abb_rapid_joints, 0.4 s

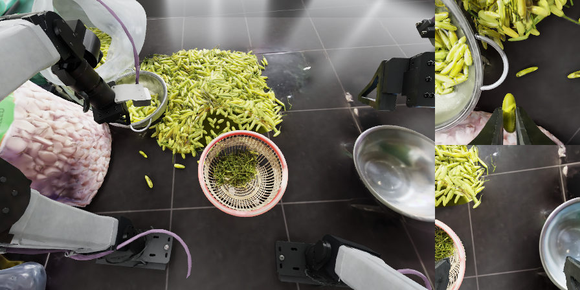R joints -14 74 90 -79 -7 -12, 272 -276 317, 48 1 -88, 0 -100 -1, 90. L joints 12 97 80 -71 3 74, 306 288 158, 4 -4 -100, -88 -47 -2, 9. Camera 48 -2 562, 43 6 -90, 7 -100 -4
T_ROB_R: MoveAbsJ [-13.7,73.5,89.8,-78.8,-7.0,-11.8], vmax, fine, tool0;
T_ROB_R: g_MoveTo 89.6;
T_ROB_L: MoveAbsJ [12.2,97.0,80.1,-71.5,3.0,73.9], vmax, fine, tool0;
T_ROB_L: g_MoveTo 9.3;

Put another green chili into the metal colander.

T_ROB_L: MoveAbsJ [15.2,109.4,95.4,-75.0,4.7,66.4], vmax, fine, tool0;
T_ROB_L: g_MoveTo 7.8;
